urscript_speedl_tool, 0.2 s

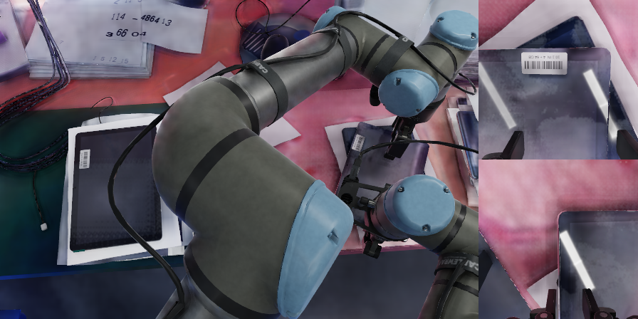R 262 781 266, 10 96 26, 36 -28 89, 27. L 339 793 457, -4 100 -8, 38 9 92, 85. Camera 826, 0 89 46, 100 0 0

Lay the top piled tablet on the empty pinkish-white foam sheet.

speedl(in_tool([0.000, -0.003, 0.011, 0.00, 0.00, 0.00]), a=5) # right
rq_move(179) # right
speedl(in_tool([0.000, 0.002, 0.010, 0.00, 0.00, 0.00]), a=5) # left
rq_move(10) # left
